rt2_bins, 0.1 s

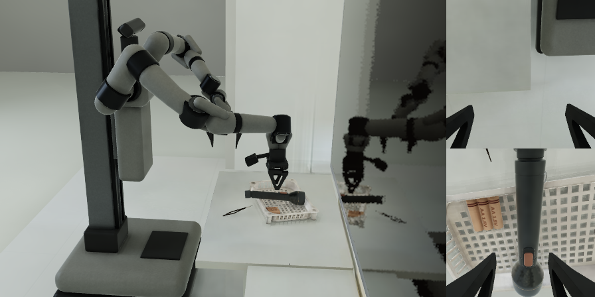R 498 -74 89, 0 -2 -100, -13 99 -2, 50. L 291 175 135, -3 -2 -100, -100 1 3, 89. Camera 496 -1750 828, -10 93 -34, 99 11 0

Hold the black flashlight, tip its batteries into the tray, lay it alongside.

0 128 128 128 128 128 128 115 128 128 128 128 128 128 2
